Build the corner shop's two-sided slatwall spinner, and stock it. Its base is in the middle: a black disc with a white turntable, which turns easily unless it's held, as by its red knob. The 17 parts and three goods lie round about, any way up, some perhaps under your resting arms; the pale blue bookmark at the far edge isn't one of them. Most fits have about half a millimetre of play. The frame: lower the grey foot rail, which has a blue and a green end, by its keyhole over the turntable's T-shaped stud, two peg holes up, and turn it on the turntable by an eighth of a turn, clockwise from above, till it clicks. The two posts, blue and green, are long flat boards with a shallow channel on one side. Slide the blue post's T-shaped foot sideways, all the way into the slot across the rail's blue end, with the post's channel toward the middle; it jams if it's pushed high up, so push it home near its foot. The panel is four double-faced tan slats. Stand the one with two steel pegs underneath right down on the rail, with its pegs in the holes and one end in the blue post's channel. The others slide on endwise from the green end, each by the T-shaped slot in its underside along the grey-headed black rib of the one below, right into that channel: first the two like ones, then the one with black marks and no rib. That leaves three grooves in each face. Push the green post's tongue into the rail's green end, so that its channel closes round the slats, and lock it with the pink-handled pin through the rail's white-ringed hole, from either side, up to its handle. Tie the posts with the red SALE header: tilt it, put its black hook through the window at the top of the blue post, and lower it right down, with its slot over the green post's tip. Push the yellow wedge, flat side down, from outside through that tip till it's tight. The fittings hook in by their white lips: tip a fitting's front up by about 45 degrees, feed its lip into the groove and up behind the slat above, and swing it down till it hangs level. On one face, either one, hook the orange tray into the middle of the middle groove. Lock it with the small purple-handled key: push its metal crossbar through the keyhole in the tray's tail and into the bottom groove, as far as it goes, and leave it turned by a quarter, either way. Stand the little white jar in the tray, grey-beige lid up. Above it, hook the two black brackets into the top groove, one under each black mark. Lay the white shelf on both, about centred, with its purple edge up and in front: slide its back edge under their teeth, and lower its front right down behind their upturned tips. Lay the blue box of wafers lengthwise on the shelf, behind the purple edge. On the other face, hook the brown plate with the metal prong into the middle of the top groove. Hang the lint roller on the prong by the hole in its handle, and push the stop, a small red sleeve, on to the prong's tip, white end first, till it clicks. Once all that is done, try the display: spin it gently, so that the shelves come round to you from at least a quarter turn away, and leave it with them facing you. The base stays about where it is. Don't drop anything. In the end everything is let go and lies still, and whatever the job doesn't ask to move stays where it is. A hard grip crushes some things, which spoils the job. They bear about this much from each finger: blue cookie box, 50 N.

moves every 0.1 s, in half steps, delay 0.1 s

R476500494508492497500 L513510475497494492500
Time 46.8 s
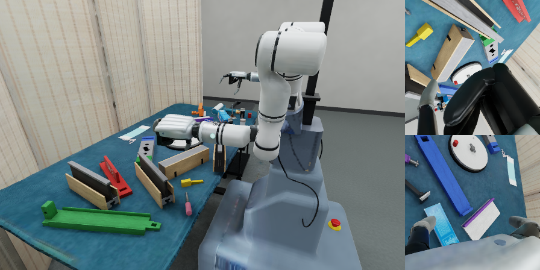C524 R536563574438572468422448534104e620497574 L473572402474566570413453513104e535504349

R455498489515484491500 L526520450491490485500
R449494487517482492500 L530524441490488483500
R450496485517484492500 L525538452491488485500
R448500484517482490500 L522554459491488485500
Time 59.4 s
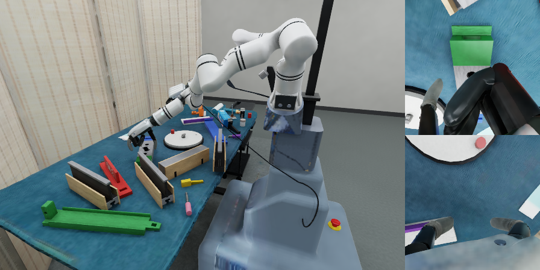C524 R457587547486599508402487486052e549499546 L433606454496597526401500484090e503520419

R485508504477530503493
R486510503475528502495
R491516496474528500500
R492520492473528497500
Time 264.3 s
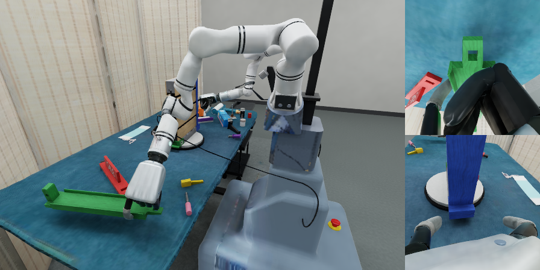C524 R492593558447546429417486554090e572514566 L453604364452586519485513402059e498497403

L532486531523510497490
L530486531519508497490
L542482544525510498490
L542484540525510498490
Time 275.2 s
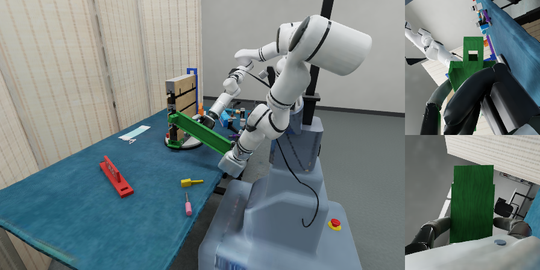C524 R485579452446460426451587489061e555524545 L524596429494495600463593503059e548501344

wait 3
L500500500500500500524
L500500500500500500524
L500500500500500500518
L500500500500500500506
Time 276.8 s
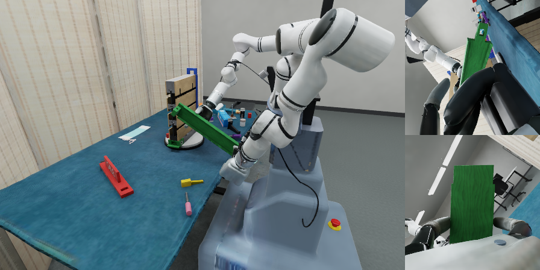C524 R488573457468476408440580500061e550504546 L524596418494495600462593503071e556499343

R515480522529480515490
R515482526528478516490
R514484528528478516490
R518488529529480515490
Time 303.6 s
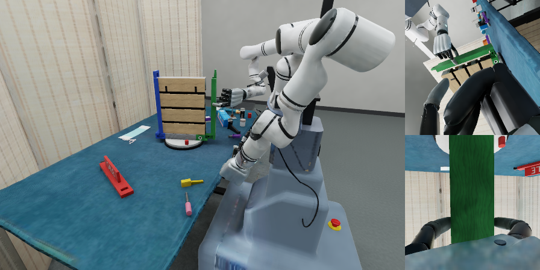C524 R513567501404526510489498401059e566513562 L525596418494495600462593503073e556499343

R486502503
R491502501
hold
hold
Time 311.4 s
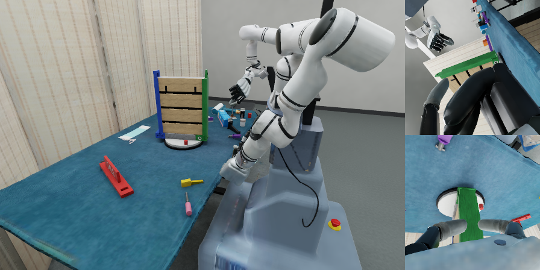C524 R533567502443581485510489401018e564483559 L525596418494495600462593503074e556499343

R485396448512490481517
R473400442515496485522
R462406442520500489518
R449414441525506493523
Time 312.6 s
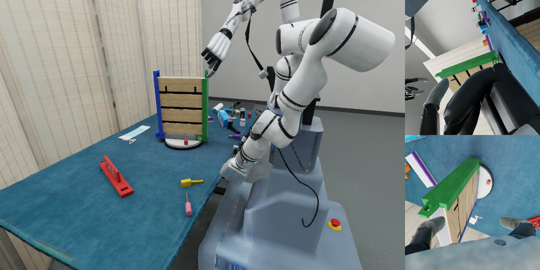C524 R504526475466588532487529405083e584437514 L525596418494495600462593503074e556499343

R445486500519516506506
R447492508517514505500
R436496516518520503500e473520442
R438494517518518503500
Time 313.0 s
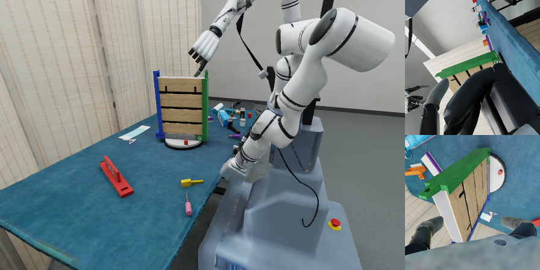C524 R493523475471583547472540413086e581440500 L525596418494495600462593503074e556499343

R440500522518516503500
R437506530516516503500
R436508533515516504500
R458504526512512503500
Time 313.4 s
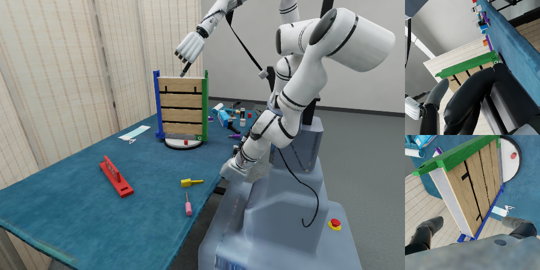C524 R479523479476577559460548422086e574446490 L525596418494495600462593503074e556499343

R461508531510508502500
R450512540508510501500e457532499
R444518550509514499500
R463512534508508501500
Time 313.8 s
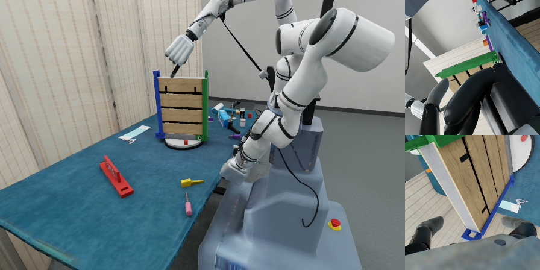C524 R469525485480573565453551428086e567452487 L525596418494495600462593503074e556499343

R467514536506506501500
R457516545506508501500
R449520558508510501500
R468516539504506500500
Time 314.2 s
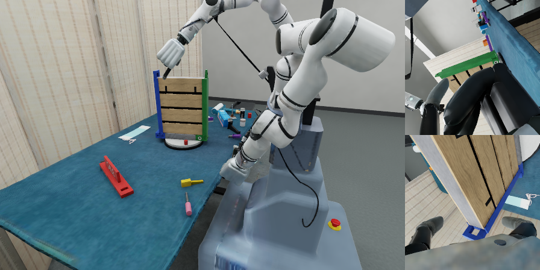C524 R461528493483570569448554433086e559459488 L525596418494495600462593503074e556499343

R470516539504504500500
R462518549
R472516545
R478514547503510499500
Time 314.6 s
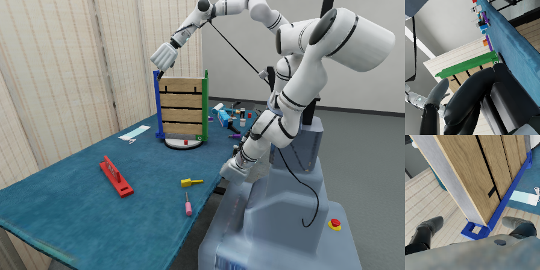C524 R453531501484568571446555436086e552466492 L525596418494495600462593503074e556499343

R474514554503516499500
R483510554504514500500
R498504536503512499500
R503502528501512498500
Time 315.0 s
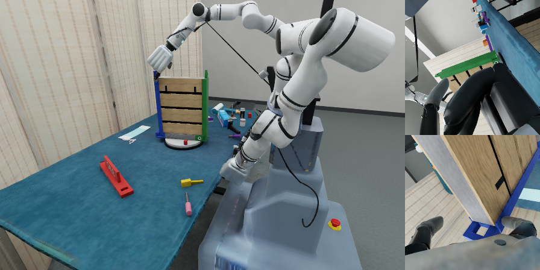C524 R449533509491568572441555441086e547472496 L525596418494495600462593503074e556499343

R503502534503512499500
R506502542503516499500
R511502544503520499500
R517502551503524499500
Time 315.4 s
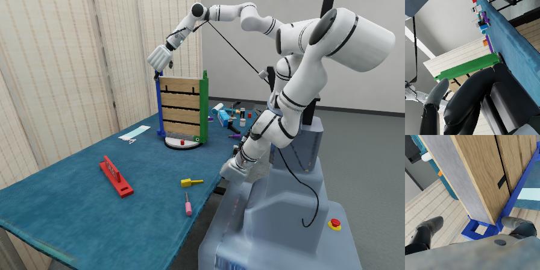C524 R450533514499569573435554447086e546474497 L525596418494495600462593503074e556499343

R524502556503528497500
R530500557503528497500
R534500554503528499500
R540500550503530499500
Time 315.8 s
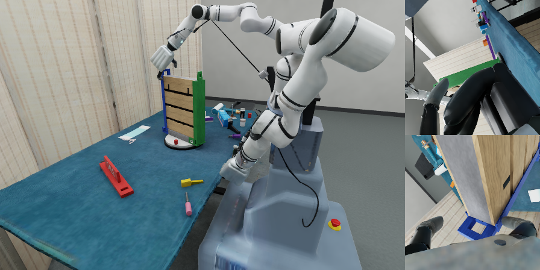C524 R455533524514569571426555461086e546474496 L525596418494495600462593503074e556499343

R543496547503528499500
R548496540503528499500
R552498536503528499500
R553498529503528499500
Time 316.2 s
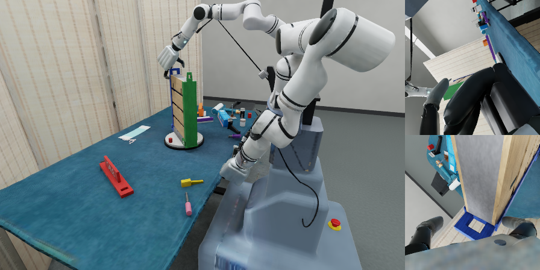C524 R464533531528569567420555478086e549472491 L525596418494495600462593503074e556499343

R555498524503528499500
R557498518503526499500
R557498514503524499500
R554498506503522499500
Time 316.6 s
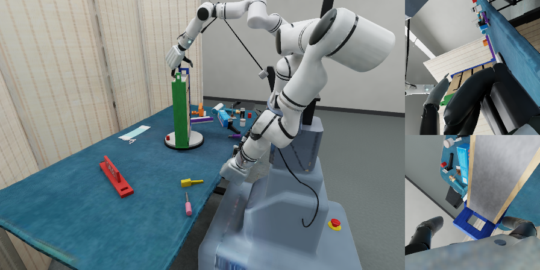C524 R474533535541569560416555494087e552471485 L525596418494495600462593503074e556499343

R551500502502522496500
R546500498502522496500
R545498497501520498500
R529498499503510499500
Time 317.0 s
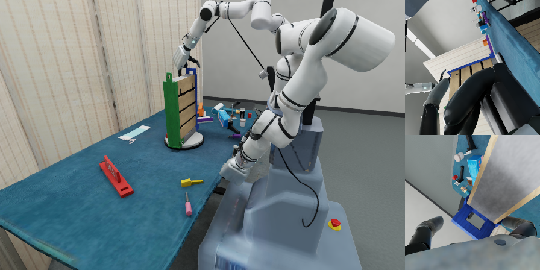C524 R484533534550569553417555507087e555471480 L525596418494495600462593503074e556499343

R524498500503510499500
R526500496501512498500
R523498497501510498500
R519498497501508498500
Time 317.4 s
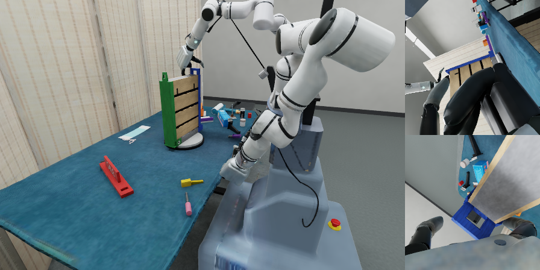C524 R488533533554568549418555513087e556472477 L525596418494495600462593503074e556499343

R519498497501508498500
R519498497501508498500
R513500499
R513500499503506499500
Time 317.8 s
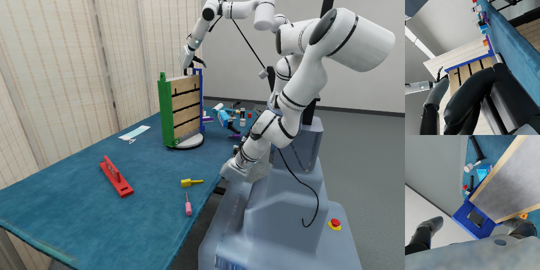C524 R491533532556568546419556517087e557473476 L525596418494495600462593503074e556499343

R517500496502508501500
R517498496501506498500
R509498499
R503498503
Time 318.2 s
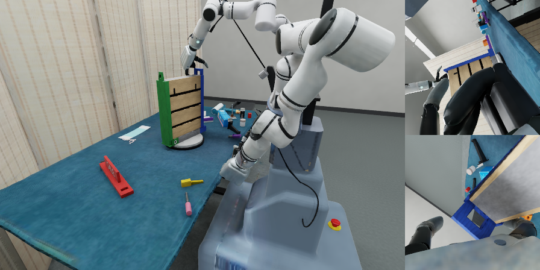C524 R493533530558568545419555520087e558473474 L525596418494495600462593503074e556499343

R504500506
R505500504
R503498503
hold
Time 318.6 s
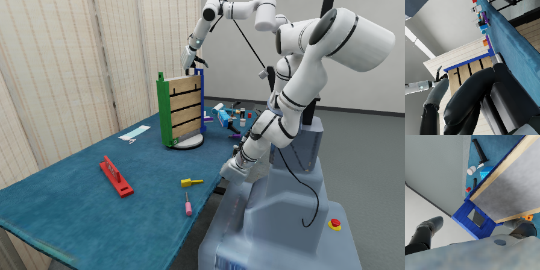C524 R494533530558568545420556521087e558473475 L525596418494495600462593503074e556499343

hold
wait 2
R484502511497494503500 L495492491487506510500
R470502520493488506500 L489484484476512520500
R475506518482500512500 L481486474473514523500
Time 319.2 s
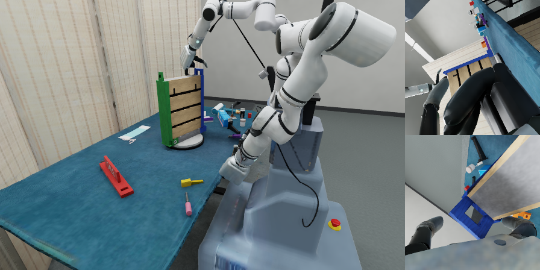C524 R492533532556569546419555518087e557472476 L524595417497500600458591499074e556496343

R485508509472512519500 L477490466471514522500
R493508512470516520500 L472492459470514524492
R493506510468516519500 L470492459470514524492
R496508514469516517500 L467496455471514522491
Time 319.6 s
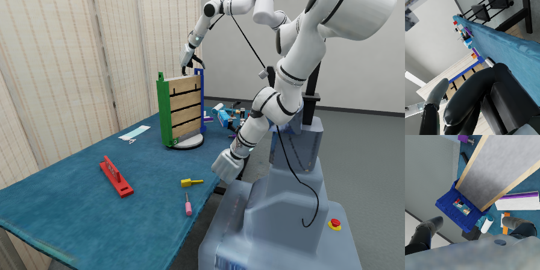C524 R489534535550582528413548514087e557466482 L519593410505521598443581486073e553486345

R496508514470514520500 L466498453471514522493
R501508513470514520500 L463500449472512525493
R502506512468516519500 L463502449472512525495
R505508513468516519500 L463504449471512522492
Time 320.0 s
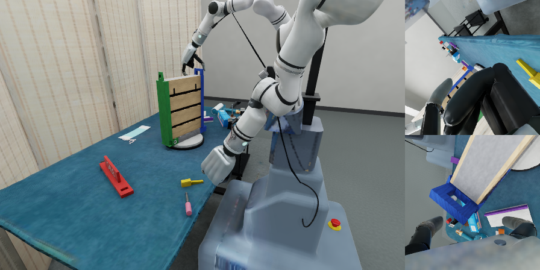C524 R489536538540591504409539514087e559458490 L512593400509542590428565477059e551481346

R506510516470516520500 L463506449471514522494
R509512515470518520496 L460508450473514523493
R509514515468518519500 L461510448473512523495
R512516514468516519500 L462514451472512525492
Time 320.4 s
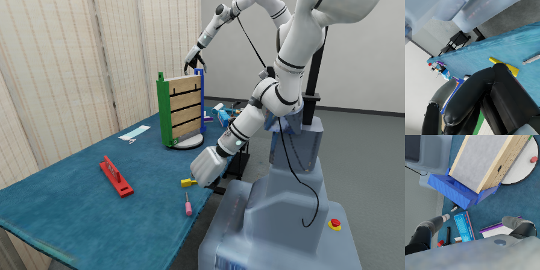C524 R491538542527594481406530517087e563450503 L504594389509562578416547473047e550481346

R514518513468516519500 L462518451472514525494
R513522510467518521500 L464522452473512523500e492536494
R513526510467520521500 L464524452473512523500e493542495
R517532507465522520500e537510607 L465530459473514523500
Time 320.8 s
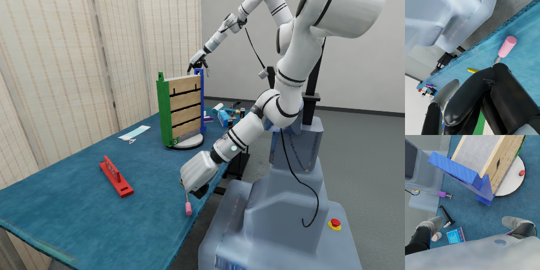C524 R494543545512591460404521520087e569445523 L496598378504578562407525474039e549489345

R515534504463520519500e513522575 L466534462473512523500
R513540499462522518496 L472546468473512523500
R513546501466520518500 L474556474473512523500
R512560497466518518500 L488538486486506512500
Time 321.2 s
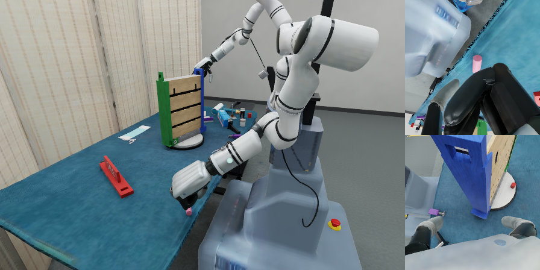C524 R497551546494579439405514528086e571451540 L489606371495590544402504481039e550501344

R512566498468516519500 L499512497
R509570493471516518500
R507570490471514516500
R504548491480510511500
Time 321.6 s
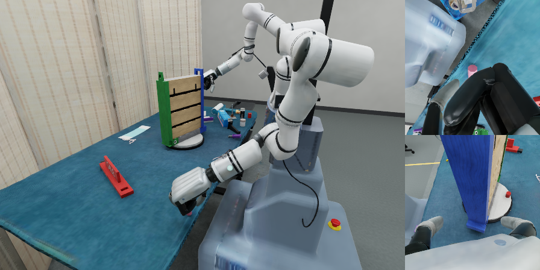C524 R499565546477562425407509536085e563466550 L488609370493591541402500483039e551507345

R499548491483510510500
R492558488478510515500
R501562487480510511500
R497558488482510512500
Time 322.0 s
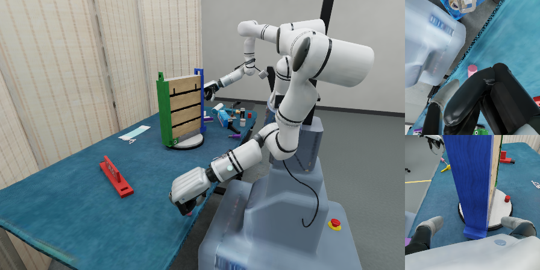C524 R500576544467549419409507542085e560485557 L488609370493591541401500483039e551507345

R492562483481510514500
R496566483480510511500
R491564481482510512500e523602508
R487560479484510511500e524596500
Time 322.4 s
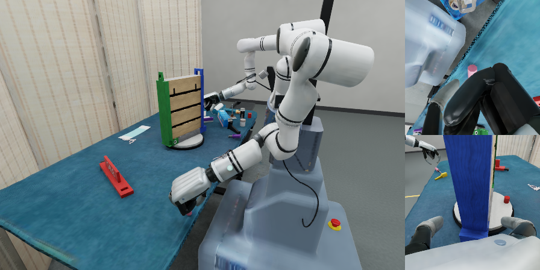C524 R499589541457534416412506547085e561505559 L488609370493591541402500483039e551507345

R490554478485508509500
R493532486491504505500
R490514483
R484506476
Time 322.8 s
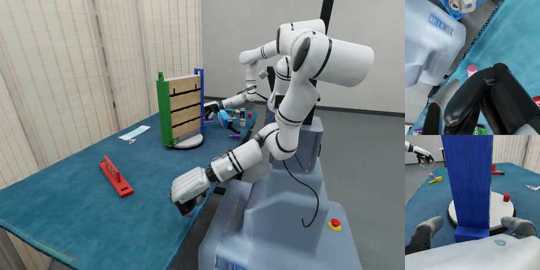C524 R497598537452525416414505551085e564519558 L488609370493591541402500483039e551507345

R483506473
R485506478
R487504484
R492504488
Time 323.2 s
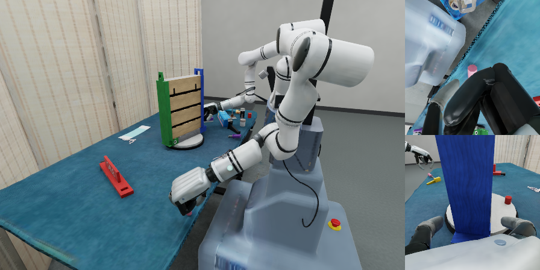C524 R494599533452525416414505550085e563521556 L488609370493591541402500483039e551507345

R494502489
R492504488
R491504485
R492504488
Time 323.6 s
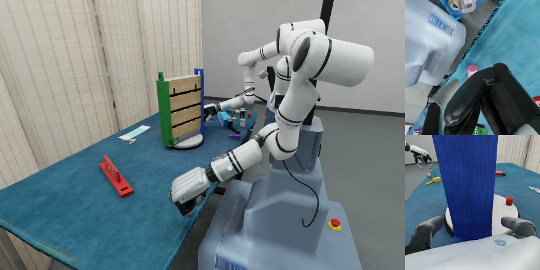C524 R493600530452525416414505551085e562522555 L488609370493591541402500483039e551507345

R494502493
R497500497
R496500498500500500475
R498500499500500500475
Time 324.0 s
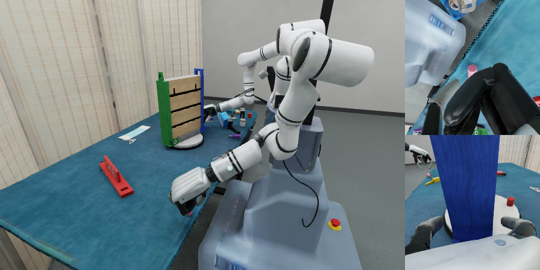C524 R492600529452525416414505550076e562522554 L488609370493591541402500483039e551507345

R498500499500500500494
hold
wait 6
L499516508
L496530514
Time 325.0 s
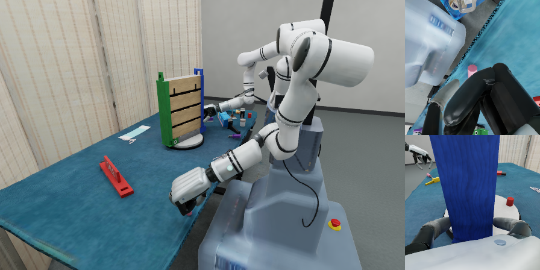C524 R492600529452525416414505551061e561522554 L488609370493591541402500483039e551508345

L497532516
L495524511
L498514506
L498512506
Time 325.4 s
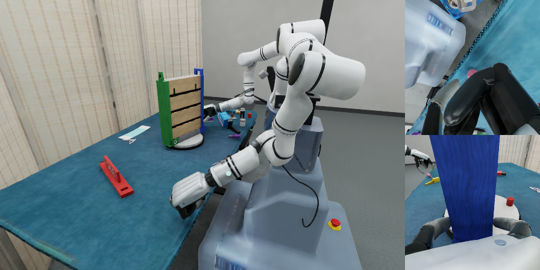C524 R492600529452525416414505551061e561522554 L488615372493591541402500482039e551514346

L498514506
L497514507
L498508504
L498510504
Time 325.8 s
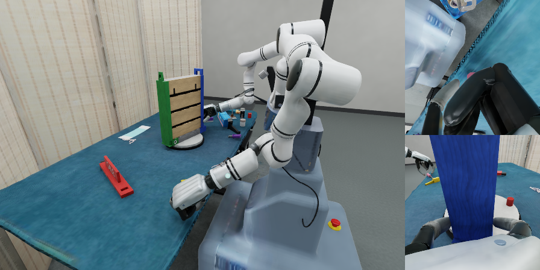C524 R492600529452525416414505551061e561522554 L488617374493591541402500482039e550517347

L498512504
L498510506
L497504503497502501463
L498500499497502501463
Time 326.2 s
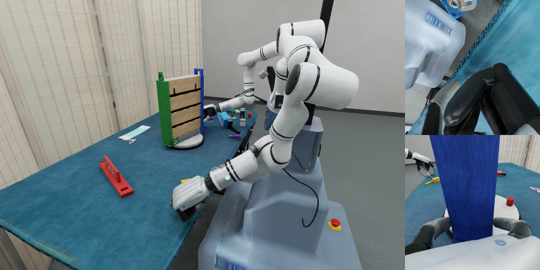C524 R492600529452525416414505551061e561522554 L488619374493591541402500483027e550518347

L498500499500500500490
L498500499500500500489
L498500499500500500489
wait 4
L500478500
L500454500
L499442497
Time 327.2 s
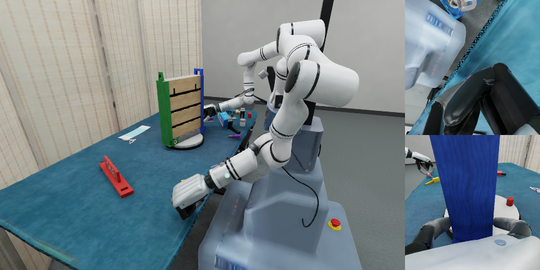C524 R492600529452525416414505551061e561522554 L488616375493591541401500483016e550516347

L500444496
L500468496
L500488496
hold
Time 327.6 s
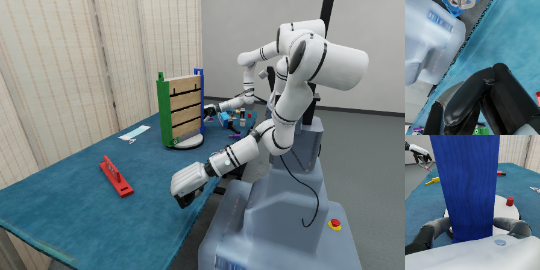C524 R492600529452525416414505551061e561522554 L487608375493591541401500483016e550509345

hold
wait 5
L499494528506492492490
L499486558512484483490
L494482565512486488490
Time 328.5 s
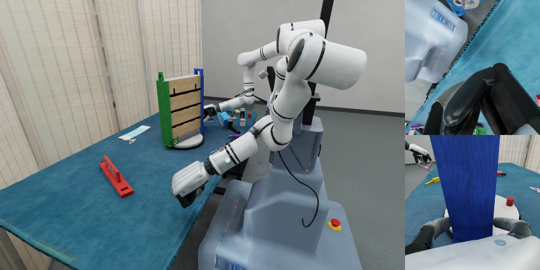C524 R492600529452525416414505551061e561522554 L488607377495591542402505479016e548508345

L498486560511486490490
L502488566513484486490
L500486581513486484490
L499486578512486488490
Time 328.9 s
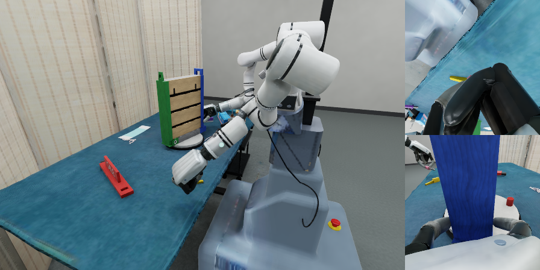C524 R492600529452525416414505551061e561522554 L488604390499587549406517469016e539510349

L501488579511486490490
L504492578510488487490
L502494551508494492490
L502494551507494494490
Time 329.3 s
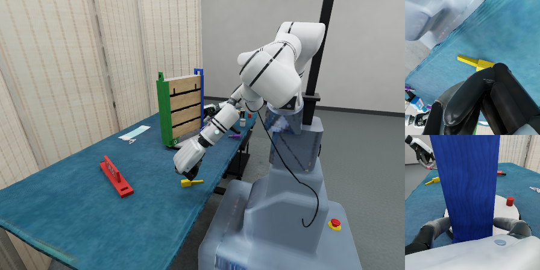C524 R492600529452525416414505551061e561522554 L488602404502584554412527462016e528516356

L504496563506490492490
L503494584509490489490
L503496549505494493490
L501496548507494494490
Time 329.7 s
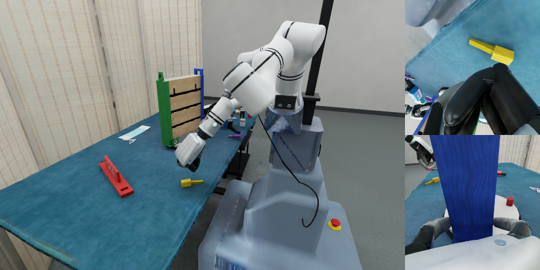C524 R492600529452525416414505551061e561522554 L489601416503581558416534457016e521522364

L502500562508490492490
L502498581508490491490
L503500549505494493490
L500500550507494494490
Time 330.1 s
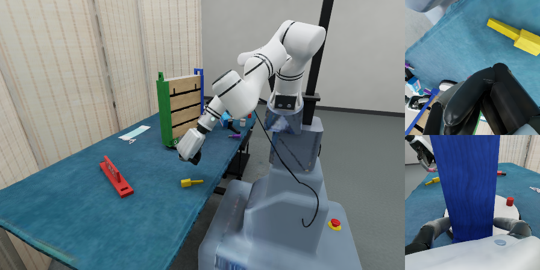C524 R492600529452525416414505551061e561522554 L490601427504579562421540454016e515527374

L500504561507490490490
L502502581510490487490
L501502548506492492490
L499506548508492492490
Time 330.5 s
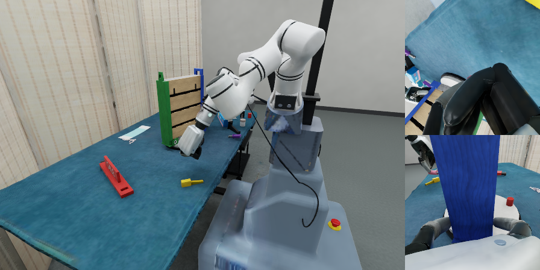C524 R492600529452525416414505551061e561522554 L490601438505575565427547451016e512530384

L498510560509486489490
L498510580511486485490
L500506550507492490490
L497510547509490489490
